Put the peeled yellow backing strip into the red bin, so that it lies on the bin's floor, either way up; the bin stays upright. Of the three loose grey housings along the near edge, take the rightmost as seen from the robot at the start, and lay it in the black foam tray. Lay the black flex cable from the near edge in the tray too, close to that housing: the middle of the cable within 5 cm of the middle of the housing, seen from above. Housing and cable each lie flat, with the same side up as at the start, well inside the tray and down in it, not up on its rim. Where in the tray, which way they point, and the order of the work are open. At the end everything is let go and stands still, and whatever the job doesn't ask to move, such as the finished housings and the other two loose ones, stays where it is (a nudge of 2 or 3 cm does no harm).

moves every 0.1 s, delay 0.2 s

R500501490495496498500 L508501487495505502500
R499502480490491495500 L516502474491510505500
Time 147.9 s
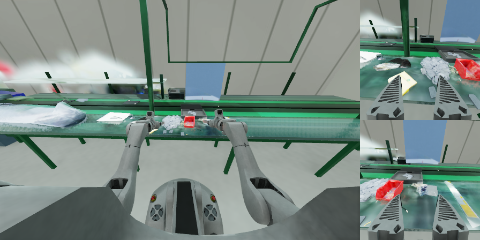C530 R567612442502543590600498499119e557591286 L449616440498546589600499503119e440591283 E500530

R501498485492493496500 L512501480493508504500
R503498485492494495494 L511501480493508504493
R498500480490491495494 L518501473491510505493
R502498485493493496500 L511500480493507504500
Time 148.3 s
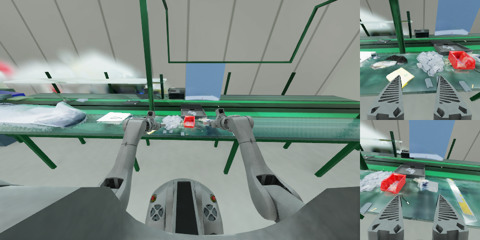C530 R567613435495555583599492511116e564590288 L455617431506556583599504491116e435590285 E500530

R504497485493494495500 L511500480493508504500
R499500479489491494500 L517502473492512505500
R503497487493494496500 L509499482493507504500
R514497493495499495500e549479510 L492500493495500505500e456465514
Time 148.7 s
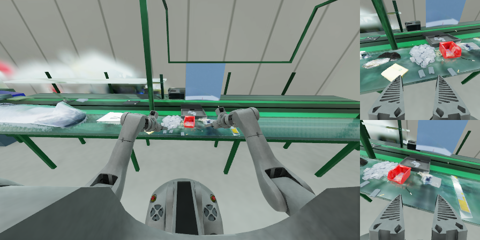C530 R563614427488564575596490524113e576587292 L464618421516564575596506474112e427585287 E500530

R513499486492496494494e555467514 L498499485492503506493e456453521
R513498480489493493494 L504499474489508508493e455443524
R518494488493495494500e542465512 L500497479492507507500e465452519
R521490492494496493500 L499496477491508508500e471449520
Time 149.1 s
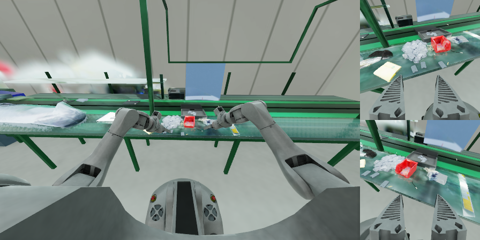C530 R562616419485574565593489535106e594577296 L469620414518571568594508467105e413573292 E500530

R506497482490492494500 L502495478491509508500
R511491491494495495500 L499492490495506505500
R512488492495495495494 L502493488495506505492
R503498480490492495494 L513499474491510506492
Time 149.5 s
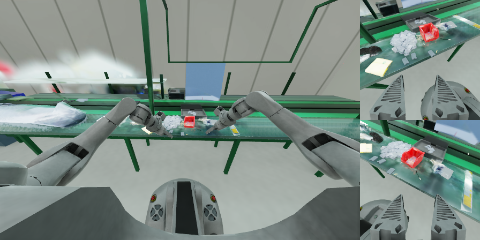C530 R566615414486582556589485544106e606563301 L472620404519581556588511455105e405556300 E500530

R507490490494495496500 L506494486495507505500
R508485494495495496500 L504490490496506504500
R503495482490492495500 L514499476491510505500e505457520
R504487493495494497500 L508494487494507504500e504462516
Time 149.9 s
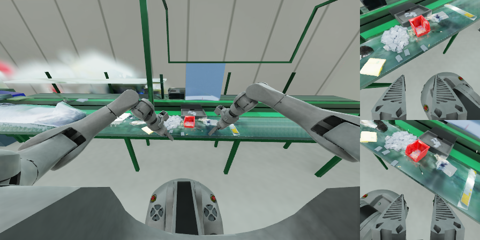C530 R566618405486590542582486555100e611551305 L478622393520588543581509442097e404543306 E500530

R504483496496494497493 L509486492496506503493
R502495484491492495493e499463512 L516494478492509504493
R501489492494494496500e498467511 L513495483494508504500
R499481501497495497500 L512491486496507503495
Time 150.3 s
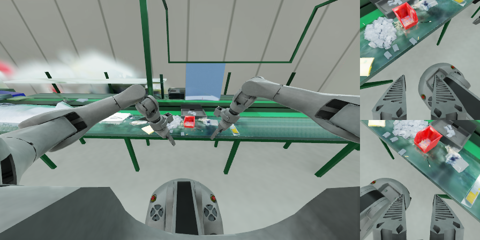C530 R567620395488596526575491566092e613539309 L483624383519594528573506432090e407530312 E500530

R498492489494493496500 L515498474493508504495e516471513
R499496484493493495500 L516497473493508504500
R498495484493493496492 L516494477495505503494
R498496482493493496492 L514500471495504503494
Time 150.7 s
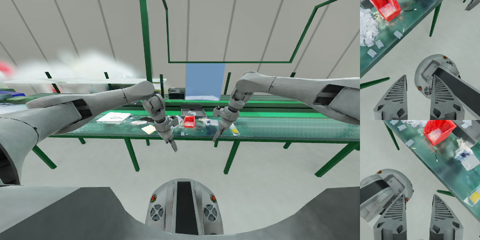C530 R567617392491598519569492572092e611530312 L487624374516597519566504425085e413521317 E500530

R497497481493493495500e493475507 L512502470495504503500e514477506
R497497488496495497500e495477505 L510500482497503502500e510475504
R492493489498496498493 L510495485500500501494
R493500475495496497493 L510501473499499501494
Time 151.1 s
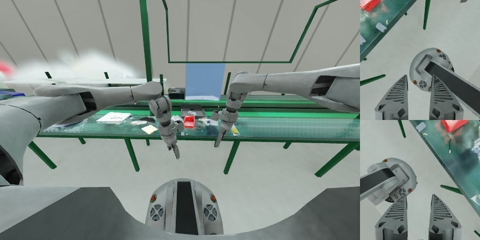C530 R567618382497600506561497579084e609523315 L492625362512599509561500420080e418514320 E500530

R494506465493495496500 L509504469
R496503478496496497500 L506502481500499500500e504481499
R495502480498498498494 L505503479499498501494e507477500
R493506470498499498494e503487497 L509498478500498501494
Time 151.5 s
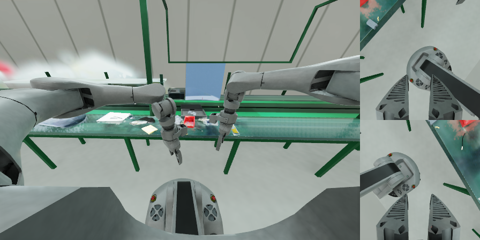C530 R565619372501600500556500583076e608519315 L495628349510599506562499421074e420509321 E500530

R493506470499499497500 L508502471
R494501484 L505503479500499501500
R496503484499499499493 L504503482499498501494e509484500
R496503482499499499493e501488498 L504503483500498500494e511480500
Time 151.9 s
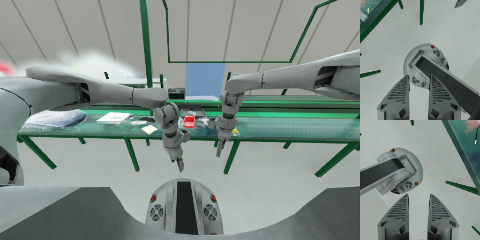C530 R562622362504600498556500583070e609515315 L497628340509599506563499423068e422504321 E500530

R498504483e501485498 L507498487
R494499493 L506499488500500500500
R495500493500500500500 L503501489e511487501
R497501492e497486501 L502501491499499501500e512484500
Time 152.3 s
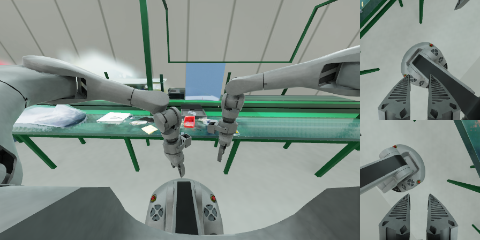C530 R562624355505600497555500584062e610512314 L499630334508599506564499423062e424500321 E500530

R497501493e496482500 L504498496
R494496499 L503500495
R496499497 L501501493e508489499
R497501494500499499500e495486501 L501501493e510486499
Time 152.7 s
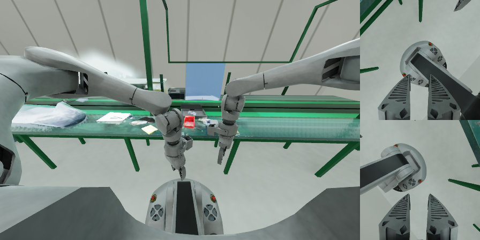C530 R561624352505600496555500583062e609508314 L500630331507600505565499424062e428496321 E500530

R497501494e493482501 L504498497
R495497502 L502499497
R497498502 L500500498
hold
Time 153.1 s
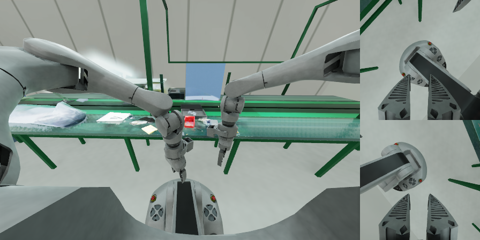C530 R560625350506600496555500584062e608504314 L500631329507600505565499424062e429494321 E500530

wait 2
B505499500
B510499500
B515498500
B518497500
B520497501
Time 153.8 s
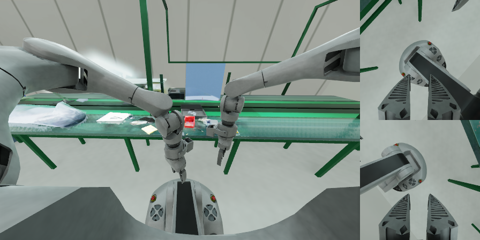C530 R560625351506600496555500584062e608504315 L500631329507600505565499424062e429493322 E500530

B521496500
B521496500
B522496500
B522496500
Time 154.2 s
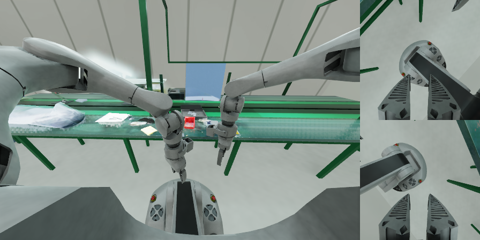C530 R567626350506600496555500583062e614506313 L506632329507600505564499423062e435495322 E500530

B522495500
B521495500
B521495500
B521495500
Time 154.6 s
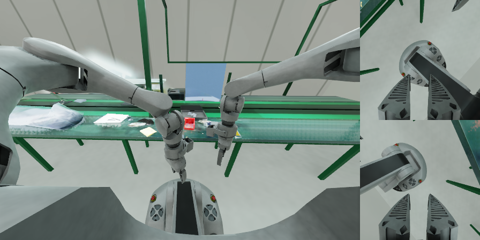C530 R559625350506600496555500583062e606504313 L499631329507600505564499423062e428494322 E500530

B521496500
B521496500
B522496500
B522496500
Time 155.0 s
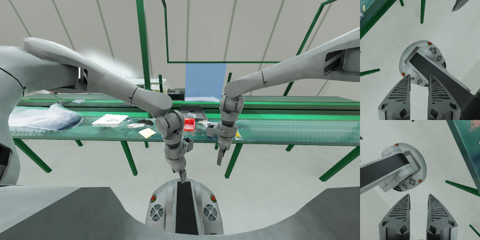C530 R558625352506600496556500583062e606504315 L498631331507600505564499423062e427494324 E500530

B522495500
B522495500
B521495500
B521496500
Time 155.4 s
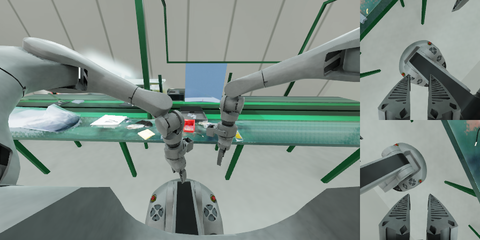C529 R559623351506600496555500584062e606503314 L498629330507600505565499424062e428492322 E500530

B521496500
B521496500
B522496500
B522495500
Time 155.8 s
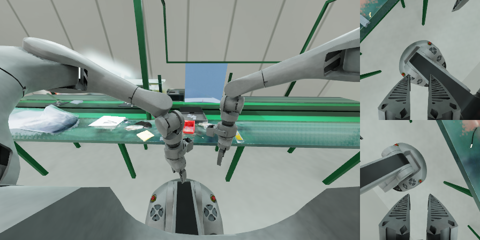C530 R560626349506600496555500583062e607505313 L499632328507600505564499424062e429495321 E500530

B522495500
B522495500
B521495500
B521496500
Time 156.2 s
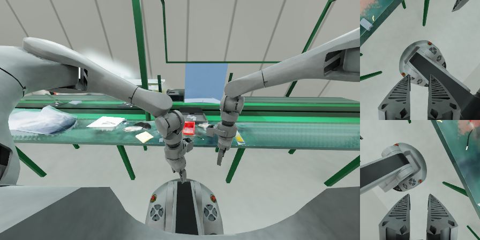C530 R561623349506600496555500584062e609502312 L501629328507600505565499424062e430491320 E500530

B521496500
B521496500
B522496500
B522496500
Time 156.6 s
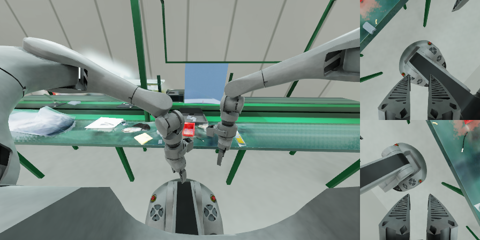C530 R564625348506600496556500583062e611504311 L503631327507600505564499423062e433494320 E500530

B522495500
B522495500
B521495500
B521495500
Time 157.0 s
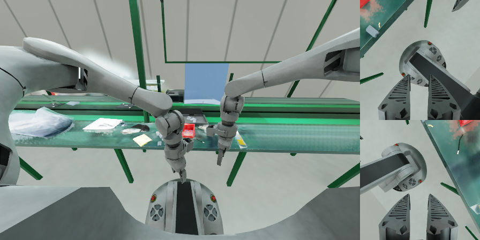C530 R559624349506600496556500583062e606503312 L499629328507600505564499423062e428492322 E500530

B521496500
B521496500
B521496500
B522496500
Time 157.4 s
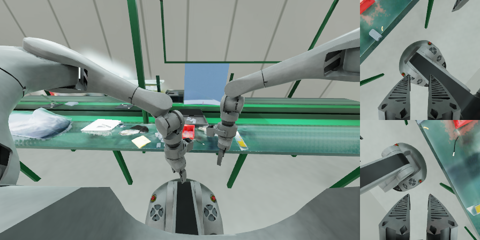C530 R559626352506600496556500583062e606505314 L498632331507600505564499423062e427495325 E500530

B522495500
B522495500
B522495500
B521496500
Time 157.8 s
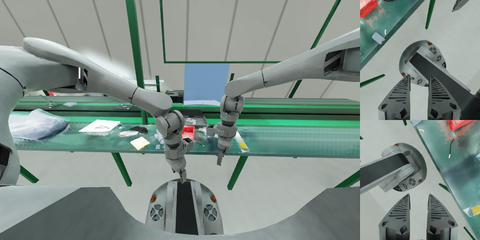C531 R560628349506600496555500583062e607507312 L499634327507600505564499424062e429496320 E500530

B521496500
B521496500
B521496500
B522495500
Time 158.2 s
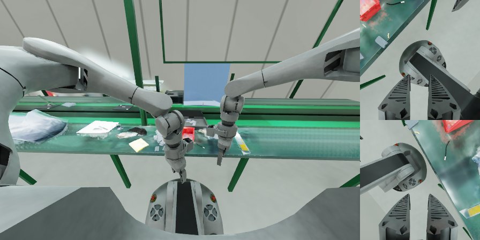C530 R559626349506600496556500583062e606505312 L498632329507600505564499423062e428495322 E500530

B522495500
B522495500
B522495500
B521496500
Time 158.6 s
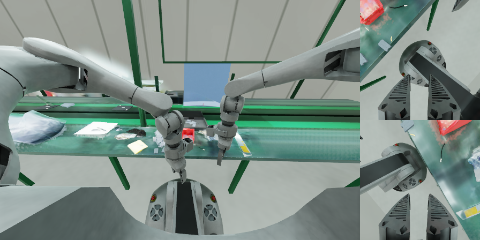C530 R559624351506600496555500583062e606503314 L499630330507600505564499423062e428493323 E500530

B521496500
B521496500
B521496500
B522495500
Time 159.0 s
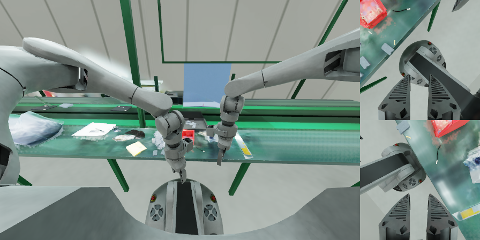C530 R561624350506600496555500583062e608504314 L500630329507600505564499424062e430493322 E500530

B522495500
B522495500
B522495500
B521496500
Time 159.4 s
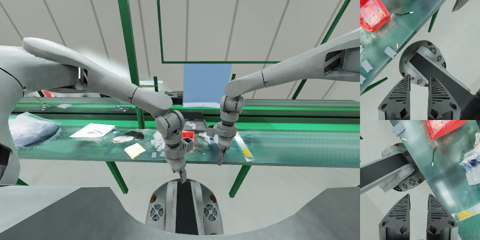C530 R559622347506600496555500583062e606501310 L499628326507600505564499424062e428491318 E500530

B521496500
B521496500
B521496500
B522495500
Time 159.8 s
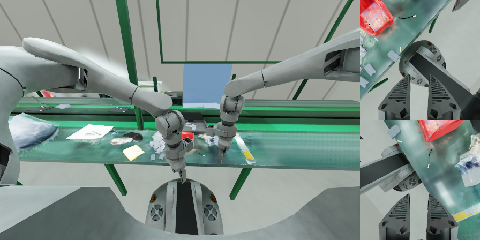C529 R559622350506600496557500582062e606501312 L499628330507600505563499422062e428491324 E500530

B522495500
B522495500
B521495500
B521496500
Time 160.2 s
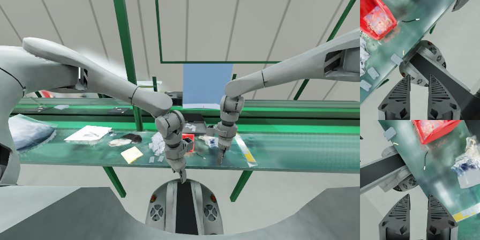C530 R560627351506600496555500583062e607506314 L499633330507600505564499424062e429495322 E500530

B521496500
B521496500
B522496500
B522495500
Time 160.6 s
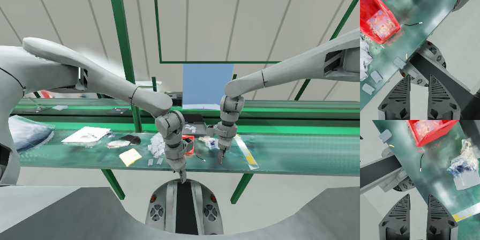C530 R560624350506600496554500584062e608503314 L500630328507600505565499424062e429492320 E500530

B522495500
B522495500
B521496500
B521496500
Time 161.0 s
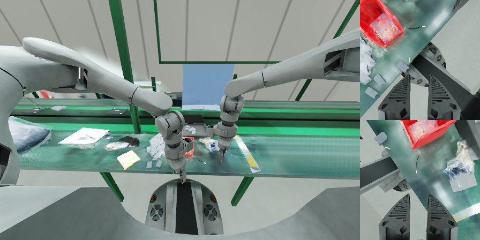C530 R560625347506600496556500583062e607504310 L499631327507600505564499423062e428494320 E500530

B521496500
B521496500
B521495500
B522495500
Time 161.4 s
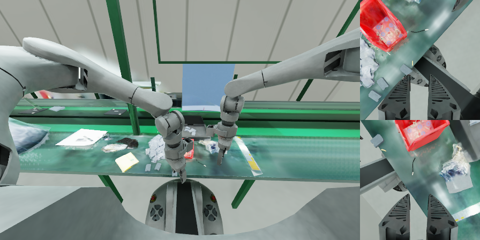C531 R559627350506600496555500583062e606506313 L498633329507600505564499423062e428495322 E500530

B522495500
B522495500
B522496500
B521496500
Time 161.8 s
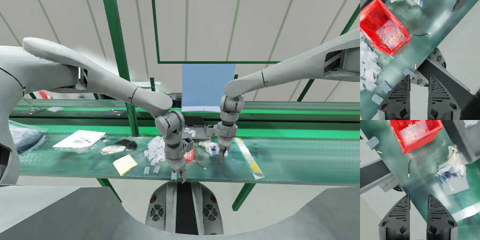C530 R558624352506600496556500583062e605503315 L497630331507600505564499423062e426493324 E500530

B516497500
B511497500
B507498500
hold
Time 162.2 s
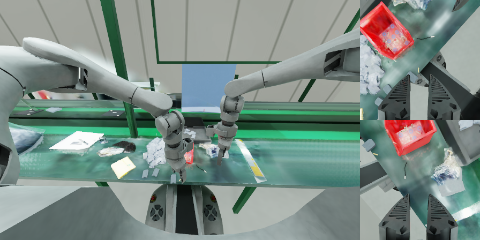C530 R561626346506600496556500583062e608505308 L501631325507600505564499423062e430494318 E500530

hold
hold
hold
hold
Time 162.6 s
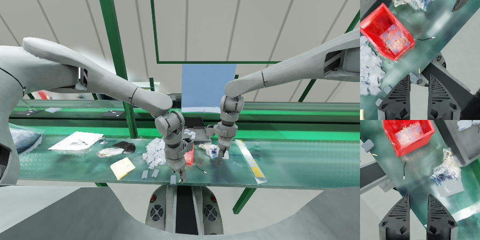C530 R561626345506600496556500583062e608505308 L501631324507600505564499423062e431495318 E500530

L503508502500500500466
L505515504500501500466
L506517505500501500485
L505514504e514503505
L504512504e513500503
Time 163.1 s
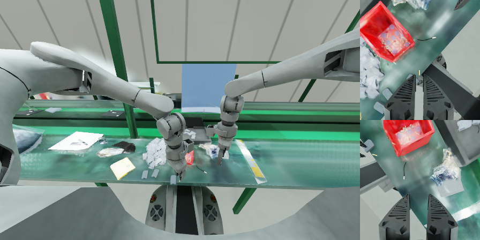C530 R561626345506600496556500583062e608505308 L502635326507600505563499423026e433496319 E500530

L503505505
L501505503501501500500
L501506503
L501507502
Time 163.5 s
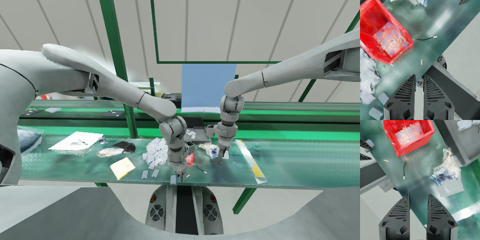C530 R561626345506600496556500583062e608505308 L503639326507600505563499422027e436498320 E500530

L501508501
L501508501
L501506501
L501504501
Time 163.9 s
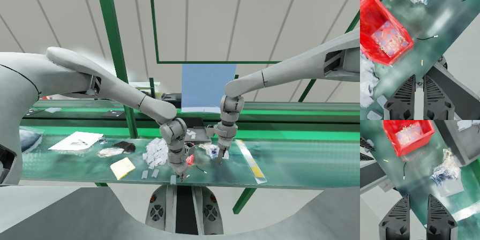C530 R561626345506600496556500583062e608505308 L503641326507600505563499422027e436499321 E500530

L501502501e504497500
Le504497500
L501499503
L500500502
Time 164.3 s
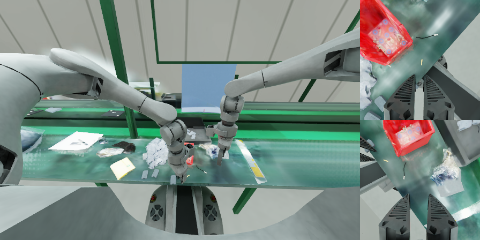C530 R561626345506600496556500583062e608505308 L503642326507600505563499422027e437499321 E500530

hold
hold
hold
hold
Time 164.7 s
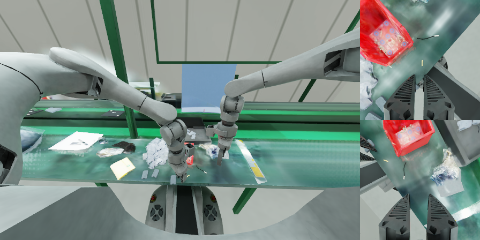C530 R561626345506600496556500583062e611505306 L503642327507600505563499422027e438498321 E500530

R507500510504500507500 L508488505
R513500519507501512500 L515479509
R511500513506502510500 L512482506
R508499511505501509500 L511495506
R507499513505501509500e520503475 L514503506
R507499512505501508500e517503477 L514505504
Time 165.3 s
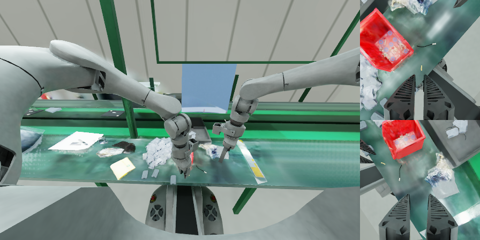C530 R566626351493600505555500583062e620508297 L509636331507600506563500422027e442496321 E500530

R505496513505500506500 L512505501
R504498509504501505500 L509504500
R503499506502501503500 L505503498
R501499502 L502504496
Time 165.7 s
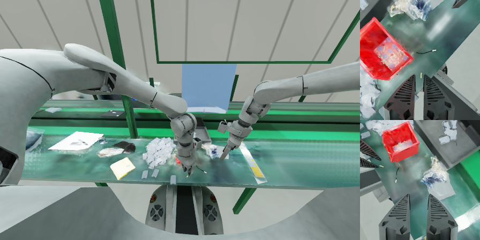C530 R568626355484598511556500583062e626510290 L514638334507600506563500422027e446497322 E500530

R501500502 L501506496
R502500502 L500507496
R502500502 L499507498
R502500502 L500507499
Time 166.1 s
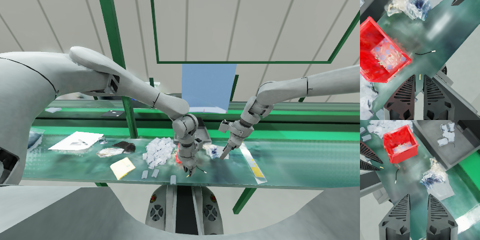C530 R568625355483598511556501583062e627511288 L514640333507600505563500422027e448499322 E500530

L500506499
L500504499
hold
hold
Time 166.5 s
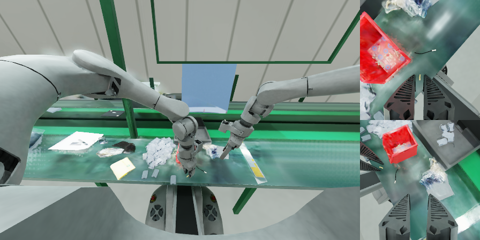C530 R568625355483598511556501583062e627511288 L514642333507600505563499422027e448500322 E500530

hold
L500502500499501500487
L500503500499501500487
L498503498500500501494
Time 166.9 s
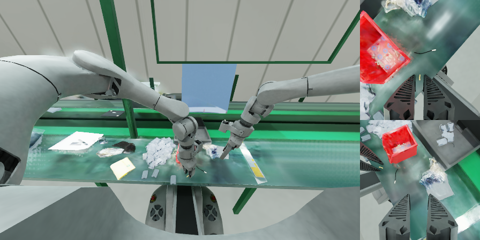C530 R569625355483598511556501583062e627511288 L515642333508600505563499422021e448500323 E500530

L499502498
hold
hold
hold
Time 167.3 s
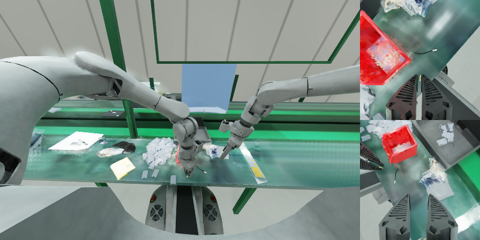C530 R569625355483598511556501583062e627511288 L514643333507600505562500422014e449501323 E500530

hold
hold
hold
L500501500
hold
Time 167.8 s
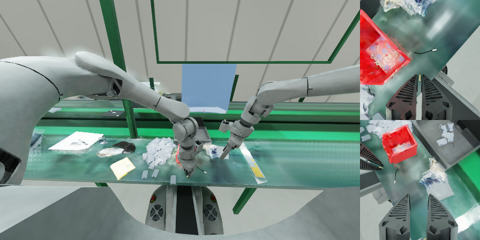C530 R569625355483598511556501583062e627511288 L514643333507600505563500422014e449501323 E500530

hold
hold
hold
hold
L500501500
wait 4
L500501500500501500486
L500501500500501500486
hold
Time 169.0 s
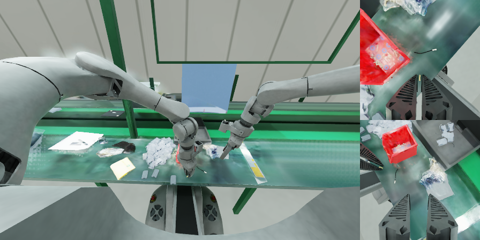C530 R569625355483598511556501583062e627511288 L514643333507600505563499422003e449501323 E500530

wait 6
L499487501
L499473501500502500497
L500462502500508499497
L499459504500514499497
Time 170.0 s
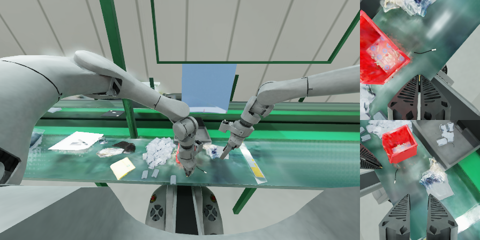C530 R569625355483598511556501583062e627511288 L514639333507600505561499421003e448498322 E500530

L498463510501517499497
L497467515501517499497
L495480525501516500497
L494491533501514500497
